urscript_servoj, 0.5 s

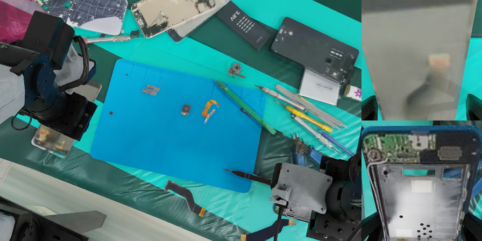R joints 7 88 62 -65 0 -91, 250 -199 83, -2 0 -100, 99 15 -2, 73. L joints 8 86 44 -49 1 8, 213 257 14, -3 -2 -100, -1 -100 2, 79. Camera 154 13 750, 18 7 -98, 40 -91 1
servoj([0.1308, 1.5337, 1.0815, -1.1371, -0.0006, -1.5965]) # right
rq_move(66) # right
servoj([0.1408, 1.5054, 0.7613, -0.8624, 0.0181, 0.1477]) # left
rq_move(49) # left

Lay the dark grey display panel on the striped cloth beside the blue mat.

servoj([0.4552, 1.6334, 1.1632, -1.1182, -0.0047, -1.2689]) # right
rq_move(75) # right
servoj([0.1760, 1.4153, 1.0464, -1.2322, 0.0102, 0.1850]) # left
rq_move(28) # left
